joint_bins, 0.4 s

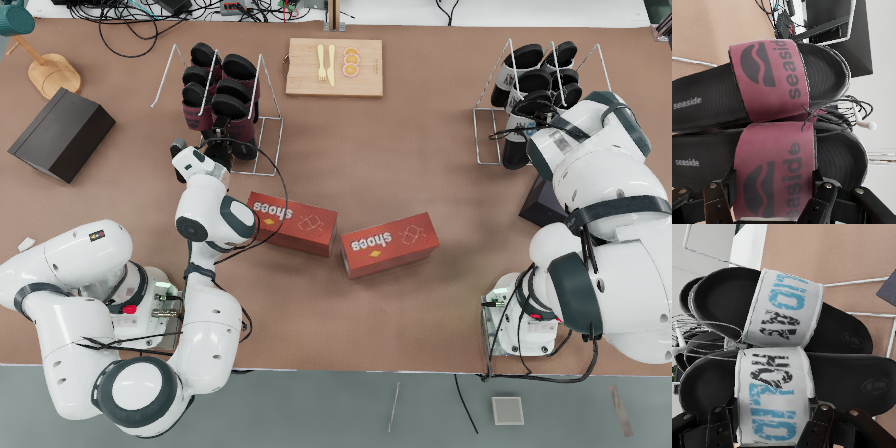R joints -36 -36 49 -165 159 165 -56, 430 -539 215, 81 -6 -58, -58 -21 -79, 60. L joints 28 -81 -109 -152 -141 176 -43, 408 279 216, 94 -3 -34, 33 -14 93, 67. Camera -167 -11 1108, 33 0 -95, 1 -100 1

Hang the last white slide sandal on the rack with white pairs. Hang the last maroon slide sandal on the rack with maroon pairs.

124 124 136 127 120 127 142 58 131 128 121 129 134 133 133 79
